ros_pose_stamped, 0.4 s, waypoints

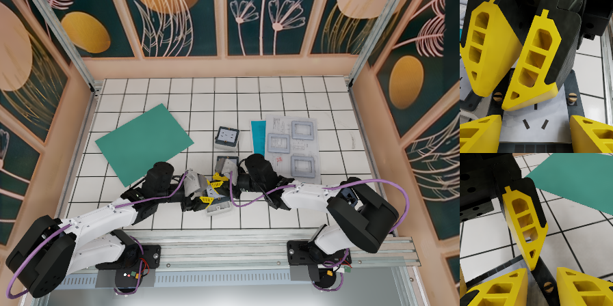R 211 23 112, 22 89 -40, 96 -26 -4, 21. L 179 47 104, 20 -87 -46, -97 -23 1, 50. Camera -142 -20 933, 49 -1 -87, -2 -100 0
right_pose: {position: {x: 0.2107, y: 0.0233, z: 0.1123}, orientation: {x: -0.670, y: -0.500, z: -0.426, w: 0.346}}
right_gripper: {position: 0.0213}
left_pose: {position: {x: 0.1788, y: 0.0469, z: 0.1038}, orientation: {x: 0.673, y: -0.527, z: 0.404, w: 0.327}}
left_gripper: {position: 0.0504}

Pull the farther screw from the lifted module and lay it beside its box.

right_pose: {position: {x: 0.2147, y: 0.0244, z: 0.1075}, orientation: {x: -0.675, y: -0.494, z: -0.428, w: 0.342}}
right_gripper: {position: 0.0205}
left_gripper: {position: 0.0446}
